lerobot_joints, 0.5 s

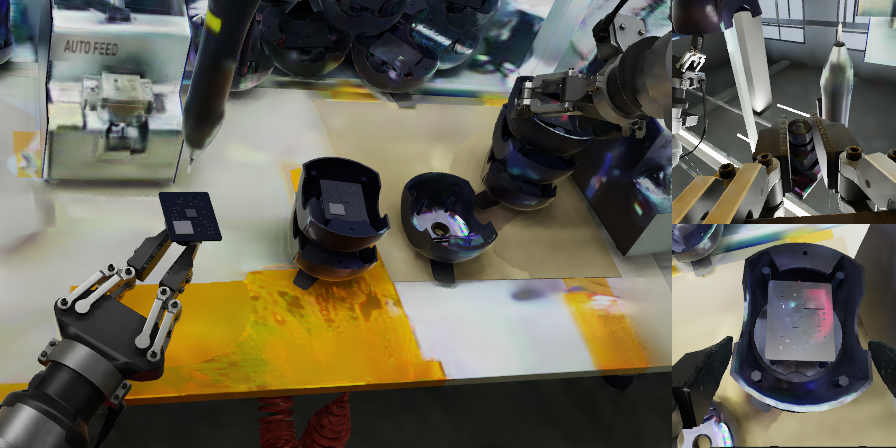R joints 32 33 -80 83 130 -27 37, 671 -372 98, 54 -6 -84, -20 -98 -6, 88. L joints 60 -56 7 -93 150 29 -8, 513 36 112, 74 -62 26, 64 77 0, 15. Camera -5 216 737, 61 -35 -71, -23 -94 27
{"right_j1.pos": 32.5, "right_j2.pos": 32.6, "right_j3.pos": -80.5, "right_j4.pos": 82.6, "right_j5.pos": 130.0, "right_j6.pos": -26.9, "right_j7.pos": 37.2, "right_grip.pos": 87, "left_j1.pos": 60.4, "left_j2.pos": -56.4, "left_j3.pos": 6.6, "left_j4.pos": -93.0, "left_j5.pos": 150.1, "left_j6.pos": 29.1, "left_j7.pos": -7.5, "left_grip.pos": 15}

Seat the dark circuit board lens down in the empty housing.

{"right_j1.pos": 38.8, "right_j2.pos": 32.9, "right_j3.pos": -78.1, "right_j4.pos": 91.9, "right_j5.pos": 138.2, "right_j6.pos": -29.3, "right_j7.pos": 48.7, "right_grip.pos": 61, "left_j1.pos": 60.4, "left_j2.pos": -56.4, "left_j3.pos": 6.6, "left_j4.pos": -93.0, "left_j5.pos": 150.1, "left_j6.pos": 29.1, "left_j7.pos": -7.5, "left_grip.pos": 0}
